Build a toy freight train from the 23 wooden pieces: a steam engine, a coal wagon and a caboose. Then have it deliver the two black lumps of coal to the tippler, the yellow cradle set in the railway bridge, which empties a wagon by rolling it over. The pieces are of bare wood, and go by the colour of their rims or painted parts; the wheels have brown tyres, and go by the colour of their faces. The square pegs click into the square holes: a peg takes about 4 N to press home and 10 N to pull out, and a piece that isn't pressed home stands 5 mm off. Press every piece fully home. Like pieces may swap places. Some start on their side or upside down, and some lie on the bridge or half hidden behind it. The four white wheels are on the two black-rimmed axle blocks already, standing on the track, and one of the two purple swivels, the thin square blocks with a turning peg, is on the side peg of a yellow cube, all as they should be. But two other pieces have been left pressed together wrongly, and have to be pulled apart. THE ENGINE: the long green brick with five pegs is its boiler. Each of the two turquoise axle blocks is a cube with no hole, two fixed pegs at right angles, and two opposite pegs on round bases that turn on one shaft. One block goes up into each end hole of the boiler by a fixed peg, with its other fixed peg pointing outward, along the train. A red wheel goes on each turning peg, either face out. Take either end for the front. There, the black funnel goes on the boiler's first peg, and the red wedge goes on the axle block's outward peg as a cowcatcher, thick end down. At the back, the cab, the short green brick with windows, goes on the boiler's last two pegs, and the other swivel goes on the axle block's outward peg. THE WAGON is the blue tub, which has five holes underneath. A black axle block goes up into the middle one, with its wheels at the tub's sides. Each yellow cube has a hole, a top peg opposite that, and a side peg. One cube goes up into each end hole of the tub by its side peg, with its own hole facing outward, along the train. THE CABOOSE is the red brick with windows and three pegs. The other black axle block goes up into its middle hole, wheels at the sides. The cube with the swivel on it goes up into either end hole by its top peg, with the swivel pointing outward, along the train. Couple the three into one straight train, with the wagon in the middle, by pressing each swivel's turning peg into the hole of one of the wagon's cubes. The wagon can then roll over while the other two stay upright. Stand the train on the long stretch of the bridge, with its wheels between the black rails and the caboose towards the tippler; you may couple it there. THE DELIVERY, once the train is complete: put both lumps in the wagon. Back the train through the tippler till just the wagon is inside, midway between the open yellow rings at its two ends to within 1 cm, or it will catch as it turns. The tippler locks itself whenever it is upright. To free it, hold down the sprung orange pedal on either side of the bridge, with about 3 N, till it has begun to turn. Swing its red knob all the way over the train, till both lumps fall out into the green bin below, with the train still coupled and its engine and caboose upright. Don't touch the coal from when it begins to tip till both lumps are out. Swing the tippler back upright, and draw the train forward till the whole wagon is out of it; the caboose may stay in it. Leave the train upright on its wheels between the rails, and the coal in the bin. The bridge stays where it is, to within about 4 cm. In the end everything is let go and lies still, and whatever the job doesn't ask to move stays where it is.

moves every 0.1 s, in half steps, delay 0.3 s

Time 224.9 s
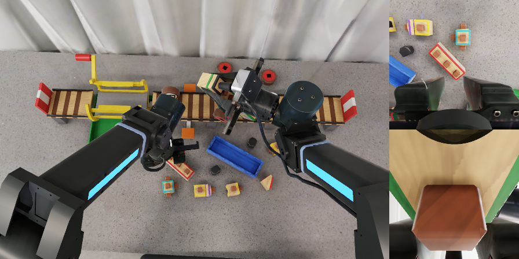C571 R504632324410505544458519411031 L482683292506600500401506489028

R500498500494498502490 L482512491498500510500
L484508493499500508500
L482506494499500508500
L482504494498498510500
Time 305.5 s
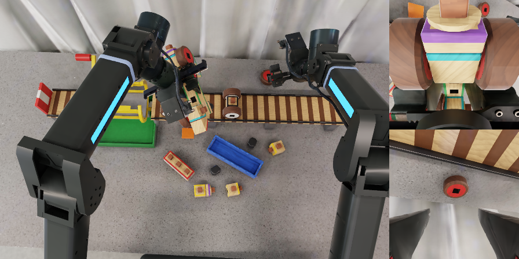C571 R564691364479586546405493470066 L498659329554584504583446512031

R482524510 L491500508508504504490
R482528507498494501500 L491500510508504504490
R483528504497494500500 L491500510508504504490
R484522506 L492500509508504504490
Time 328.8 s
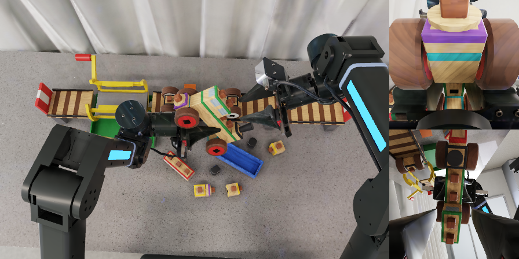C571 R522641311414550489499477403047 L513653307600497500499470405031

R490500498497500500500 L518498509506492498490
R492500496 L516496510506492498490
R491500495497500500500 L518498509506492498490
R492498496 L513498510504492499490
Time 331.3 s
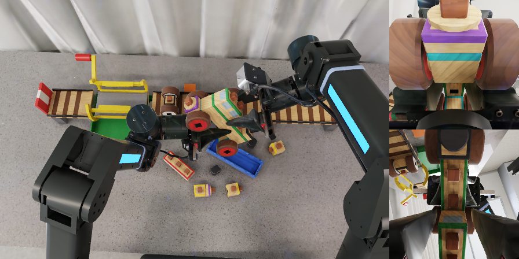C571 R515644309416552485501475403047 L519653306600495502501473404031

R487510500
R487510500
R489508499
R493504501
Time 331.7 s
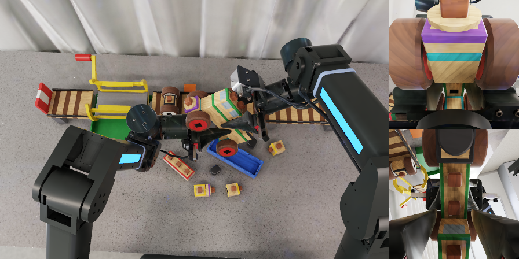C571 R512647309416552485501474403047 L519653306600495502501473404031

hold
R498500501500500500460
R498500501500500500460
R498500501500500500467
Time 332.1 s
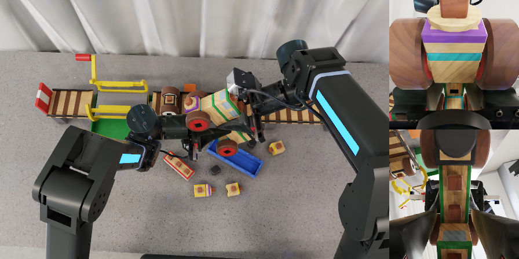C571 R511648309416552485501474404047 L519653306600495502501473404031

R498500501500500500469
R498500501500500500469
R498500501500500500469
hold
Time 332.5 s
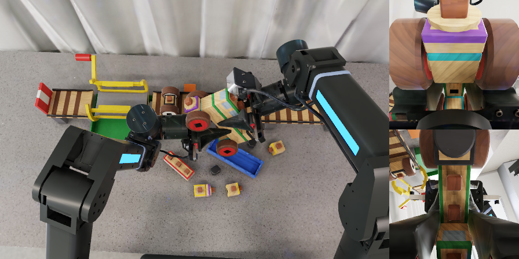C571 R511648309416552485501474404031 L519653306600495502501473404031

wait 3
L500500500500502500516
L500500500500502500516
L500500500500502500514
hold
L488504502
L477504504
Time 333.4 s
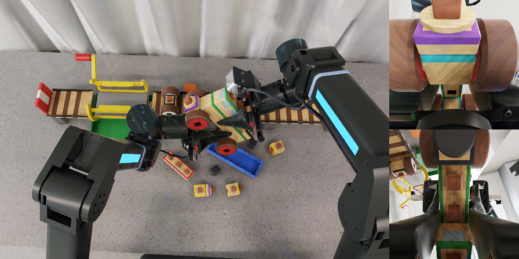C571 R511648309416552485501474403031 L519652306600495501500474403045

L473504502
L471504503
R527512511503498487490 L474504500
R552524525507498474490 L475504498
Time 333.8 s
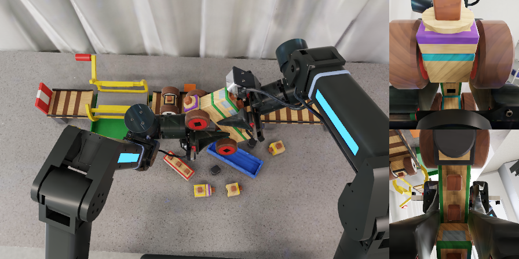C571 R511648309416552485501474403031 L517652306600495501499474403045

R571530532510498465490 L471504496
R577532533512496464490 L469504494
R555522522508496475490 L475504495
R552520522508496475490 L486506496
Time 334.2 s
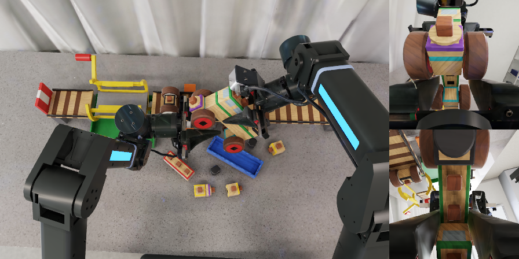C571 R516650312422560485499475403031 L512652307600495502501474403046

R559522527508496472490 L495506497
R555520525510496474490 L497508497
R559522524508496472490 L497508497
R563522529508496470490 L497506497
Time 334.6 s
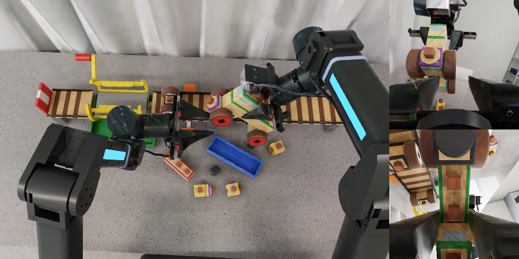C571 R527655316434574487497480402031 L509652306600495502500476403046

R556518526507496474490 L499506498
R560520525508496472490 L500504500
R564522527508496470490
R559520527508496472490
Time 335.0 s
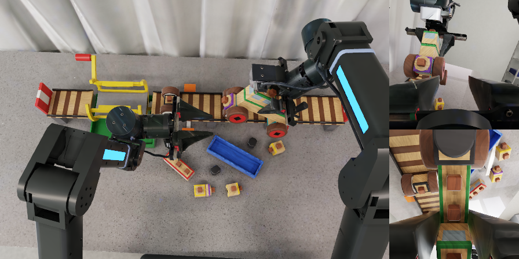C571 R538660321449585489496485401031 L509652306600495501500475403046

R561520527508498472490
R567522530508496470490
R560518528508496472490
R564520530508496470490
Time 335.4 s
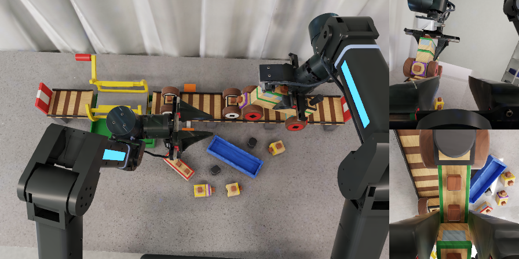C571 R548664326464593492496490401031 L509653306600495501500474403046

R564520530510496468490
R557518528510498471490
R552518525509498477490
R543518524507498481490
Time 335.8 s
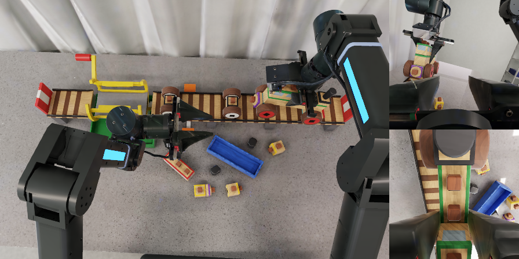C571 R557668330478597494497493400031 L509653306600495501500474403046

R540518524507498481490
R532514517506498485490
R523512515505498488490
R519514510504500492490
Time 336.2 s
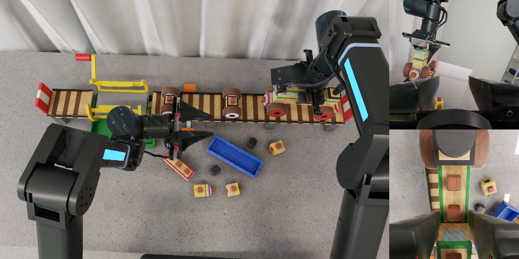C571 R566672333492600497498497400031 L509653306600495501500474403046

R518516509504500492490
R515514508504500492490
R516514510505500493490
R515514511505498493490
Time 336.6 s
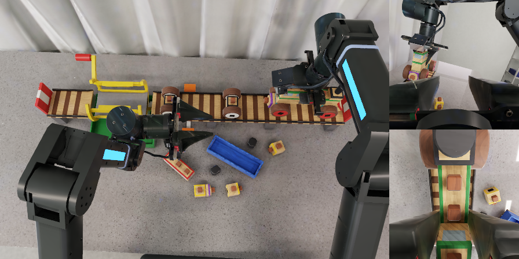C571 R569675334496600498498498400031 L509653306600495501500474403046

R513510510505498493490
R513504510503500495490
R512498508503500495490
R511496507503500495490
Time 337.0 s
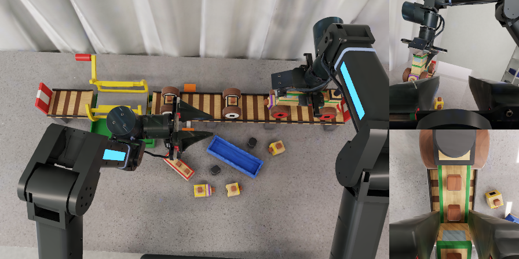C571 R569678335497600499498498400031 L509653306600495501500474403046

R512496505503500495490
R512498505503500495490
R509496505
R504496505
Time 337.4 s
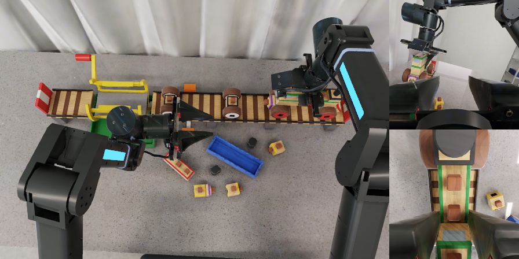C571 R570679335498600499499499400031 L509653306600495501500474403046

R503494503
R500494503
R500496503
hold
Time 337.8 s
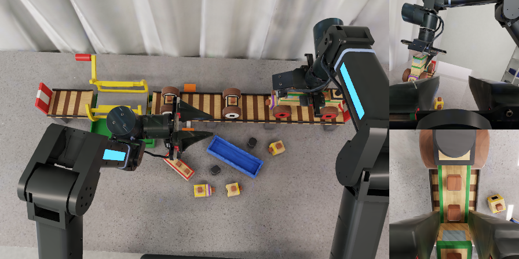C571 R571679335500600500498500400031 L509653306600495501500474403046

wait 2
R503506500
R506510498499500498490
R506510498
R506512498
R503516497
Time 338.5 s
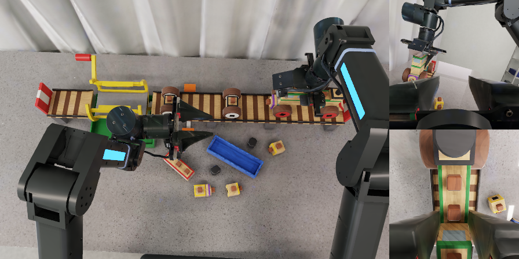C571 R571679336500600500499500400031 L509653306600495501500474403046

R503520497
R502518499
R500518497
R502518496
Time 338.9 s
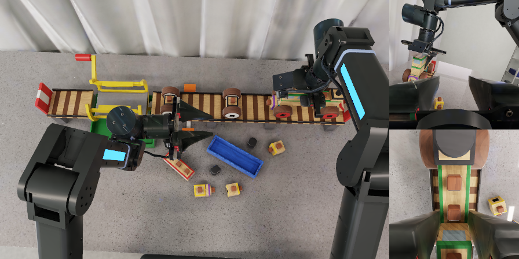C571 R572680336501600500499500400031 L509653306600495501500474403046

R502516496
R502512496
R502512496
R500512497
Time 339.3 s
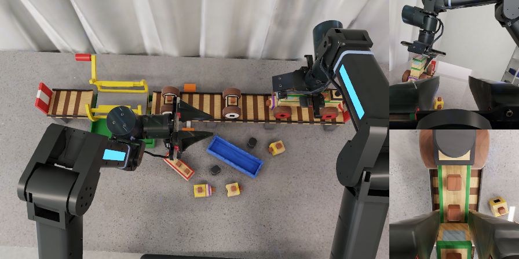C571 R572681336501600501499501400031 L509653306600495501500474403046

R502512496
R500510497
R502506499
R500504497
R500504500
hold
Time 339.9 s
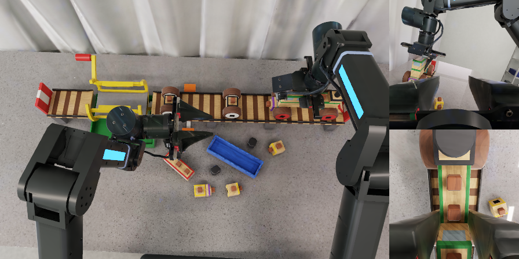C571 R572682335501600500499500400031 L509653306600495501500474403046

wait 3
R500502500500500500516
R500502500500500500516
R500502500498500501514
hold
R499474496
R501452494
R513436484
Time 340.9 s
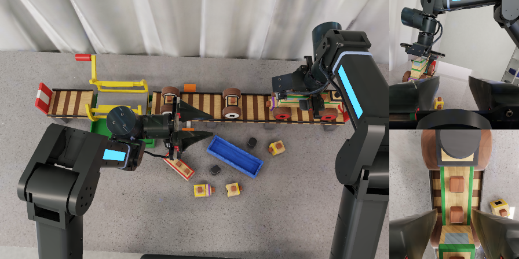C571 R572683336501600500499500400046 L509653306600495501500474403046

R525428474
R532436458
R535452445499498506500
R522472461501498507500
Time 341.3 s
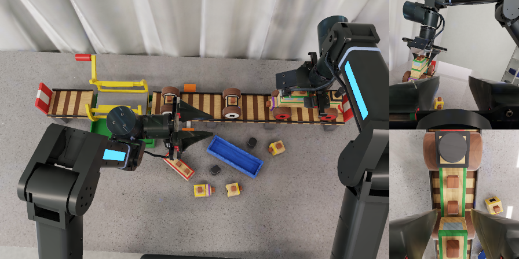C571 R574675335501600499499499400046 L509653306600495501500474403046

R491492464503496513500
R463508453501494520500
R464506463503496519500
R459508472505496519500
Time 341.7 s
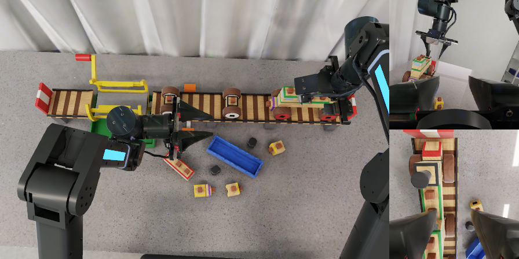C571 R580668325499600498498498400046 L509653306600495501500474403046

R450516471505496519500
R438522463504496523500
R454512479504498517500
R455510480504498517500
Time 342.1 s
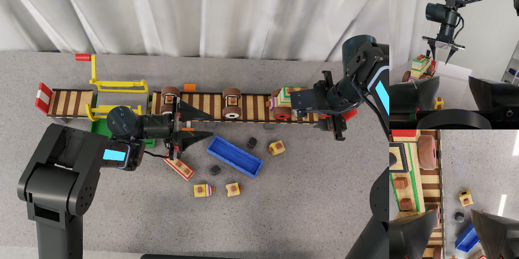C571 R573672317488599497500497400046 L509653306600495501500474403046

R450516471504498520500
R437522461502498524500
R452512477504500517500
R454510479505500519500
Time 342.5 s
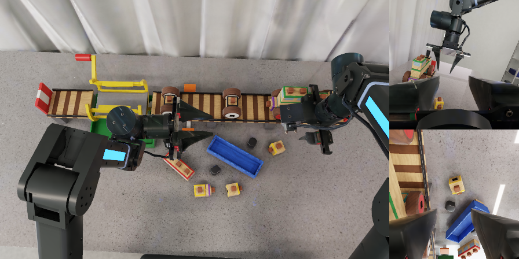C571 R566676311479598497502497400046 L509653306600495501500474403046

R446516472505500522500
R438522463502498524500
R451512478503498519500
R454510479504500517500
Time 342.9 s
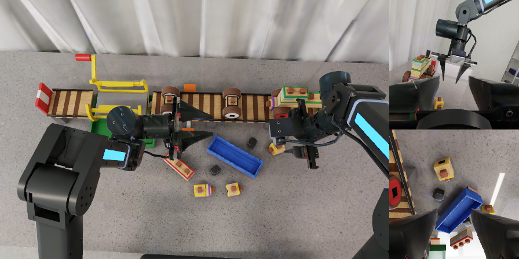C571 R556681303467594496504497400046 L509653306600495501500474403046

R446514472504500520500
R437520464502498524500
R454512479504500520500
R454510479504500520500
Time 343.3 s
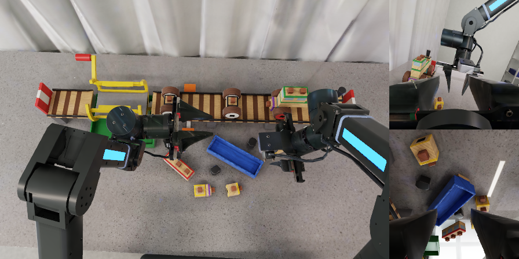C571 R548685297458591496505498400046 L509653306600495501500474403046

R446516472504500523500
R435520463502498524500
R454510479503500519500
R459510482503500516500
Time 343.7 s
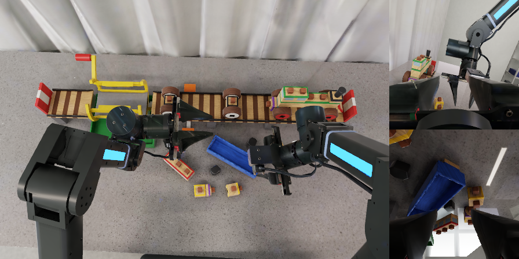C571 R538690289447584495507498400046 L509653306600495501500474403046

R459512479501500517500
R457514476501498517500
R462510482502500514500
R476502494502500512500
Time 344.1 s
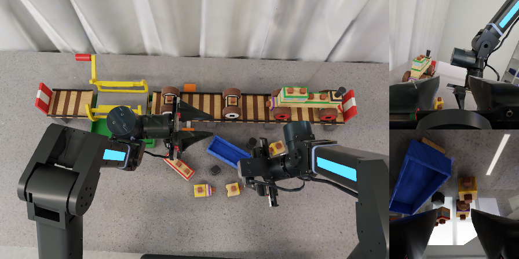C571 R530694283439579495508499400046 L509653306600495501500474403046

R479500497502500509500
R481502495501500507500
R479504494501500507500
R481504495501502507500
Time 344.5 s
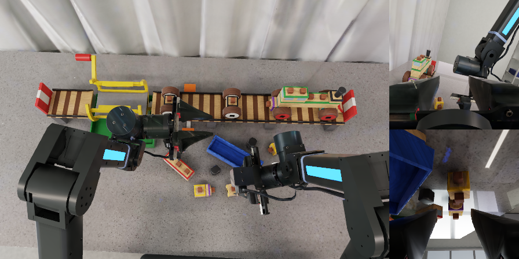C571 R524697279434575494509500400046 L509653306600495501500474403046

R482502497501502507500
R482500497501500507500
R483500496499500506500
R486500496
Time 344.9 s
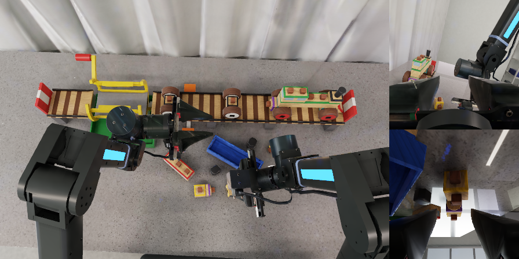C571 R522699278432573494509500400046 L509653306600495501500474403046

R490498498
R493496501
R496494501
R496494501
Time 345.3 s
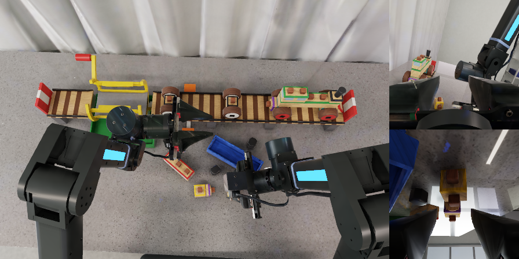C571 R520700277432573494509500400046 L509653306600495501500474403046

R496494501
R496494501
R496494501
R497496500
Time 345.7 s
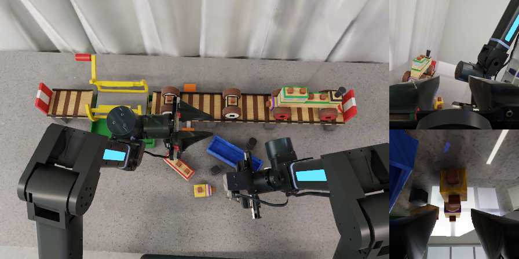C571 R520700277431573494509500400046 L509653306600495501500474403046

hold
hold
hold
hold
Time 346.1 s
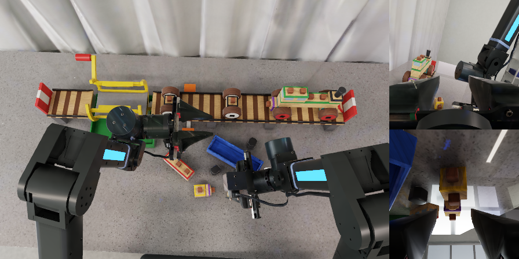C571 R519700277431572494508500400046 L509653306600495501500474403046

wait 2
R482504500
R462510501501500502500
R456520500
R463528499
R472526500
R478522502
R485520504
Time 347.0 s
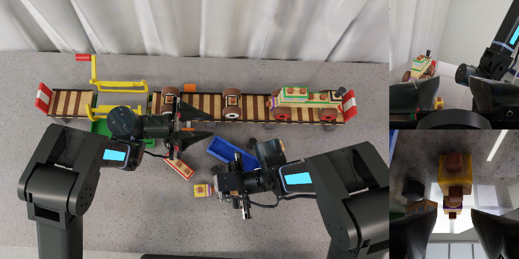C571 R512701277429571494510501400046 L509653306600495501500474403046

R490520503
R493520504
R494518502
R494518502
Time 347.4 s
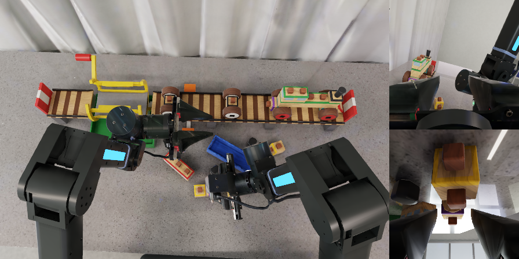C571 R508704276429570494509500400046 L509653306600495501500474403046

R493518501
R496516501
R500512503
R503508503
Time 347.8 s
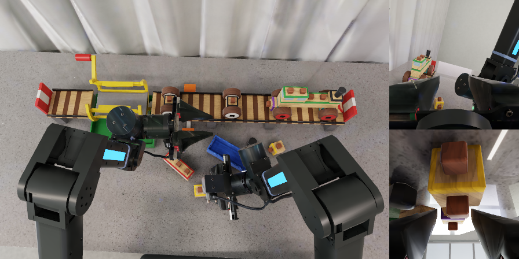C571 R506706276429570494509500400046 L509653306600495501500474403046

R505508503500500497460
R504508502500500497460
R506508501500500497467
R506506498500500497470
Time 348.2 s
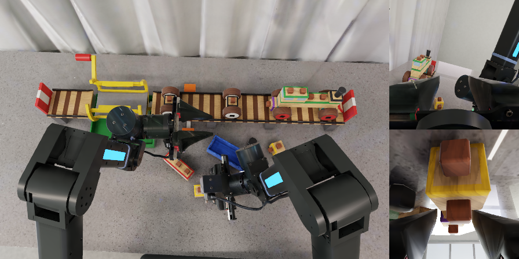C571 R505707277429570494509500400039 L509653306600495501500474403046

R504506499500500497470
R504506499500500497470
R506506501
R504506499
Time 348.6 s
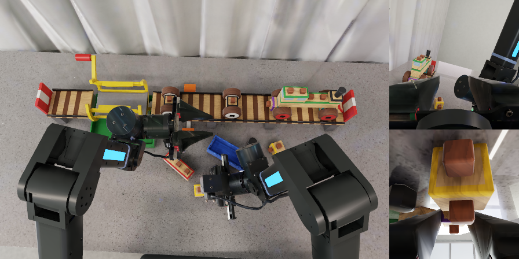C571 R505707277429570494509501400031 L509653306600495501500474403046

R504506499
R504504499
R504504499
R504504499
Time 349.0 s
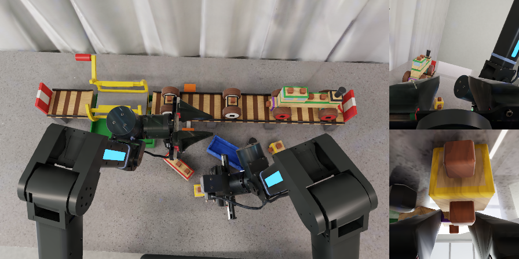C571 R505707277428570494509501400031 L509653306600495501500474403046

R503504500
R504504502
R504484502
R505462503499502496490
R511446507496506493490
R508434509496506495490
R520434512494510489490
R533438514489514483490
R542444517486518477490
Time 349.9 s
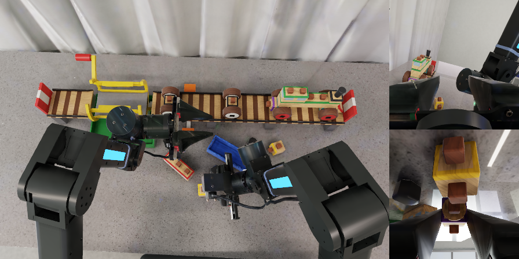C571 R508703277435576495507500400031 L509653306600495501500474403046

R546448514487520475490
R552456509487520472490
R555462506487518472490
R558472501487518472490
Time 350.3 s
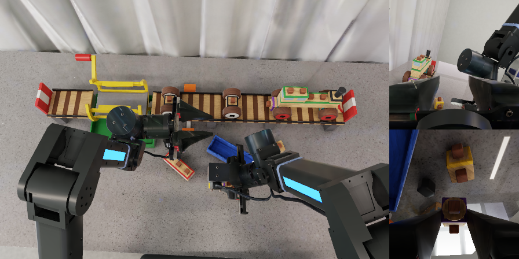C571 R517694281449586497497495400031 L509653306600495501500474403046

R560476500489516471490
R560480500489516471490
R561480501491516471490
R560482500491516471490
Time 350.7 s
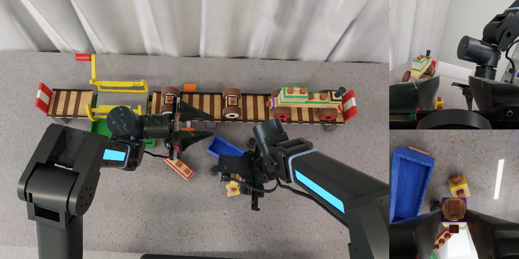C571 R530690281471595495485490402031 L509653306600495501500474403046

R561482501491516471490
R561482501491516471490
R562486500490516469490
R561486499490516469490
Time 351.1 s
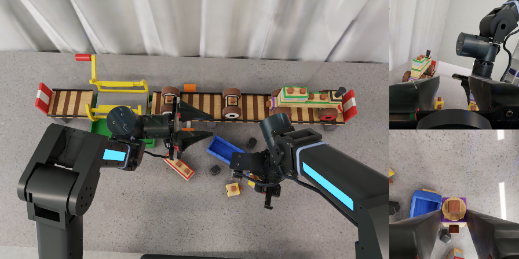C571 R543689281492599491476489404031 L509653306600495501500474403046

R561488499490518469490
R561488499492518468490
R561490499492518468490
R561498499492516468490
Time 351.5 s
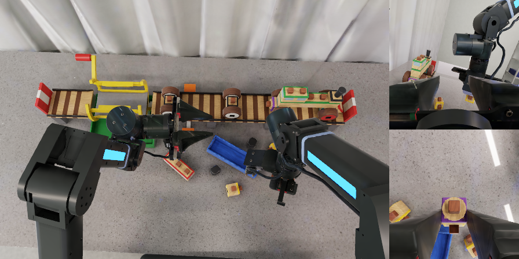C571 R559687281518597483465491407031 L509653306600495501500474403046

R563506497492514468490
R560518497492510468490
R554522499494508471490
R533518499496506483490
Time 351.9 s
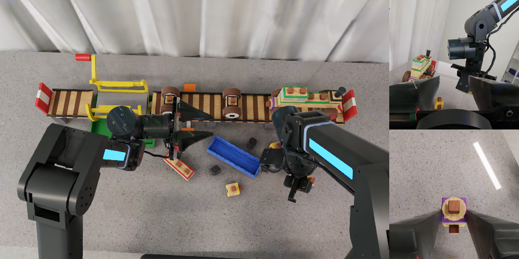C571 R572687280540588475457494410031 L509653306600495501500474403046

R523518502500506487490
R517522504501506492490
R518524503501506492490
R508516504502506496490
